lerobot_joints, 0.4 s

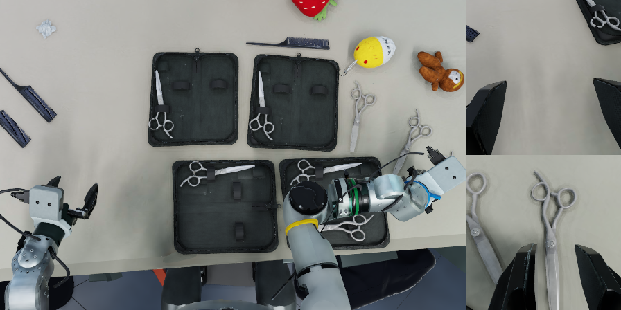R joints -78 -5 -96 -8 -97 45 42, 214 -444 47, 25 -66 -71, -88 -46 11, 34. L joints 27 57 47 -32 -58 50 -13, 267 273 92, 81 -22 -54, -26 -97 0, 70. Camera 152 -9 845, 19 -4 -98, -9 -100 2
{"right_j1.pos": -78.3, "right_j2.pos": -5.1, "right_j3.pos": -96.4, "right_j4.pos": -7.9, "right_j5.pos": -97.3, "right_j6.pos": 44.7, "right_j7.pos": 41.8, "right_grip.pos": 41, "left_j1.pos": 26.8, "left_j2.pos": 57.3, "left_j3.pos": 46.7, "left_j4.pos": -31.7, "left_j5.pos": -58.0, "left_j6.pos": 49.7, "left_j7.pos": -13.4, "left_grip.pos": 86}

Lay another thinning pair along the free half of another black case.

{"right_j1.pos": -77.0, "right_j2.pos": -8.2, "right_j3.pos": -96.2, "right_j4.pos": -3.2, "right_j5.pos": -94.3, "right_j6.pos": 43.2, "right_j7.pos": 40.8, "right_grip.pos": 42, "left_j1.pos": 26.8, "left_j2.pos": 57.3, "left_j3.pos": 46.7, "left_j4.pos": -31.7, "left_j5.pos": -58.0, "left_j6.pos": 49.7, "left_j7.pos": -13.4, "left_grip.pos": 86}
